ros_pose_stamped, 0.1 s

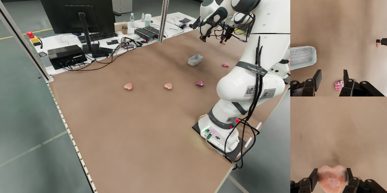R 527 -575 50, 0 7 -100, -31 -95 -7, 59. L 492 -28 229, 1 -62 -78, 1 -78 62, 46. Camera -2 1097 673, 48 -46 -75, -63 -78 8
right_pose: {position: {x: 0.5269, y: -0.5747, z: 0.0496}, orientation: {x: -0.987, y: 0.156, z: 0.007, w: 0.034}}
right_gripper: {position: 0.0594}
left_pose: {position: {x: 0.4920, y: -0.0279, z: 0.2286}, orientation: {x: 0.944, y: 0.007, z: 0.005, w: 0.329}}
left_gripper: {position: 0.0457}

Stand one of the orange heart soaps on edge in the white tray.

right_pose: {position: {x: 0.5208, y: -0.5473, z: 0.0581}, orientation: {x: -0.977, y: 0.206, z: 0.017, w: 0.060}}
right_gripper: {position: 0.0191}
left_pose: {position: {x: 0.4901, y: -0.0397, z: 0.2241}, orientation: {x: 0.943, y: 0.003, z: 0.004, w: 0.333}}
left_gripper: {position: 0.0462}
